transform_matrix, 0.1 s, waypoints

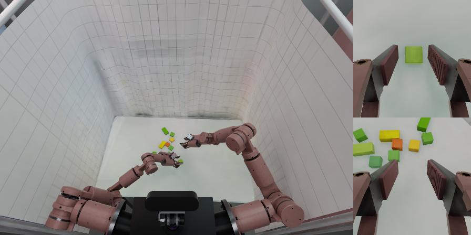R 492 -56 110, 36 50 -78, 81 -58 1, 40. L 386 -26 44, 25 -55 -79, -91 -42 0, 42. Camera -132 -23 1340, 55 1 -83, 0 -100 -1
right matrix: 0.451 0.815 0.365 0.492 0.639 -0.580 0.505 -0.056 0.623 0.006 -0.782 0.110; gripper: 0.040
left matrix: 0.328 -0.910 0.255 0.386 -0.724 -0.415 -0.551 -0.026 0.607 -0.003 -0.795 0.044; gripper: 0.042

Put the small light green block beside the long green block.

right matrix: 0.444 0.820 0.360 0.488 0.643 -0.572 0.510 -0.057 0.624 0.005 -0.781 0.107; gripper: 0.041
left matrix: 0.325 -0.910 0.259 0.385 -0.720 -0.415 -0.556 -0.028 0.613 -0.006 -0.790 0.029; gripper: 0.043
